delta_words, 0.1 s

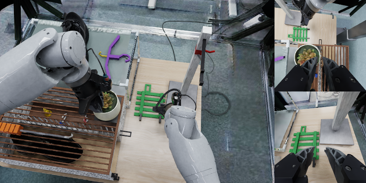R 129 864 369, 0 82 57, 98 11 -15, 34. L -117 659 284, 24 96 -15, -12 -12 -98, 13. Camera 928, 0 89 46, 100 0 0

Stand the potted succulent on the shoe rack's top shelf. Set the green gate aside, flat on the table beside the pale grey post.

R left 29 down 5 away 6 tipnear 1 ccw 2 tipright 7 close 5 L right 1 near 2 tipnear 1 cw 1 tipleft 1 close 1
